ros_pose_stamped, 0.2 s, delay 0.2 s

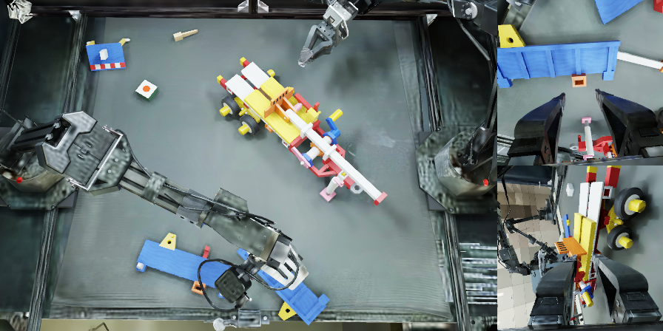R 213 -110 128, -60 72 -36, 32 -20 -93, 18. L -195 -54 79, 11 -11 -99, 71 70 1, 39. Camera -362 5 993, 35 0 -93, 1 -100 0
right_pose: {position: {x: 0.2132, y: -0.1101, z: 0.1275}, orientation: {x: -0.756, y: -0.325, z: 0.161, w: 0.544}}
right_gripper: {position: 0.0184}
left_pose: {position: {x: -0.1947, y: -0.0536, z: 0.0789}, orientation: {x: 0.386, y: 0.919, z: -0.028, w: 0.074}}
left_gripper: {position: 0.0395}

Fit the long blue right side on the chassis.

right_pose: {position: {x: 0.2231, y: -0.1064, z: 0.1316}, orientation: {x: -0.749, y: -0.335, z: 0.141, w: 0.554}}
right_gripper: {position: 0.0189}
left_pose: {position: {x: -0.1932, y: -0.0525, z: 0.0751}, orientation: {x: 0.387, y: 0.919, z: -0.024, w: 0.071}}
left_gripper: {position: 0.0399}
